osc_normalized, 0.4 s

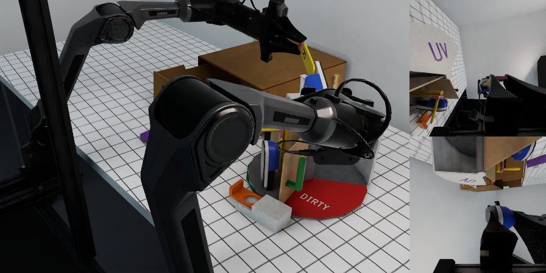R 374 -149 271, 58 77 -27, -80 60 1, 34. L 469 -8 312, 19 -97 -16, -9 -18 98, 20. Camera -207 -587 626, 51 68 -53, 80 -60 0

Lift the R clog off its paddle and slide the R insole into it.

[0.001, -0.002, 0.000, -0.001, -0.002, 0.003, 1.00, -0.002, -0.047, -0.009, 0.010, -0.002, -0.028, 1.00]
